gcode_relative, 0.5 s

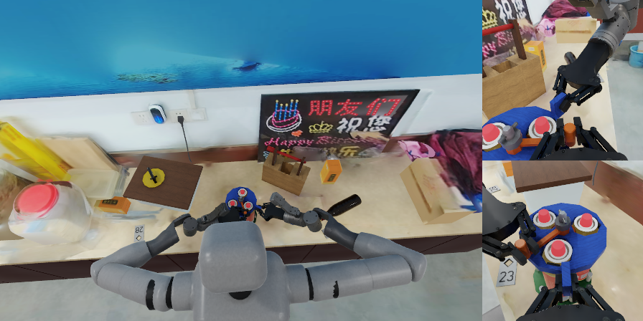R 348 -96 187, 45 78 -44, 87 -49 1, 10. L 323 -42 205, 26 -95 -18, -96 -26 -1, 14. Camera -85 -13 1249, 55 -1 -83, -5 -100 -2

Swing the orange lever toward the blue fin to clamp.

T1 G91 G1 X0.6 Y-0.2 Z0.0 A-0.1 B-0.1 C-0.2 S0.0
T2 G91 G1 X4.1 Y-6.8 Z-0.7 A-0.1 B0.3 C2.1 S0.0
